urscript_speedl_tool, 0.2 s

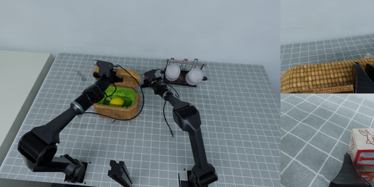R 54 871 681, -29 55 79, 91 -10 41, 32. L -132 626 541, 21 42 88, 97 0 -24, 10. Camera 911, 0 84 54, 100 -1 0

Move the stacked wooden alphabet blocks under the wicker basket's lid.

speedl(in_tool([0.091, -0.136, 0.121, 0.50, 0.24, -0.07]), a=5) # right
rq_move(255) # right
speedl(in_tool([0.000, 0.000, 0.000, 0.00, 0.00, 0.00]), a=5) # left
rq_move(255) # left
